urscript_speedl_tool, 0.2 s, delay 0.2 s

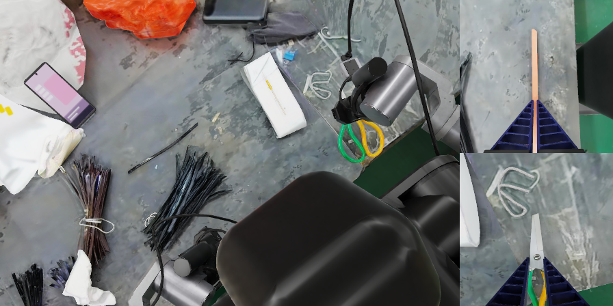R 286 1111 289, -7 99 16, 94 1 34, 22. L 2 1155 -16, 38 88 27, 59 0 -81, 7. Camera 1173, 0 99 17, 100 0 0

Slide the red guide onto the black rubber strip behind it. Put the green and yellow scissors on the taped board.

speedl(in_tool([0.031, 0.061, 0.005, 0.01, 0.00, 0.00]), a=5) # right
rq_move(255) # right
speedl(in_tool([0.000, 0.000, 0.000, 0.00, 0.00, 0.00]), a=5) # left
rq_move(244) # left
